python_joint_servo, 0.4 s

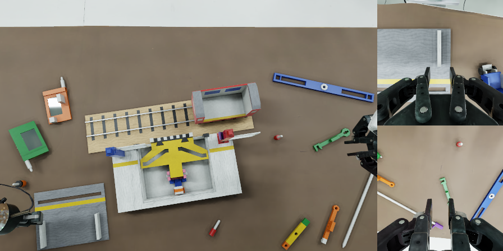R joints 84 -39 -65 -116 -34 96 -68, 495 -383 259, 0 0 -100, 99 14 0, 23. L joints -68 -78 70 -152 56 82 132, 288 468 60, -26 -4 -97, -14 99 0, 38. Camera 454 15 873, 15 -1 -99, 0 -100 1
right.servo_j([1.461, -0.677, -1.129, -2.027, -0.589, 1.678, -1.194])
right.gripper.move(0.023)
left.servo_j([-1.190, -1.365, 1.225, -2.655, 0.971, 1.433, 2.311])
left.gripper.move(0.038)

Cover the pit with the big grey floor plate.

left.servo_j([-1.150, -1.376, 1.327, -2.737, 1.080, 1.499, 2.302])
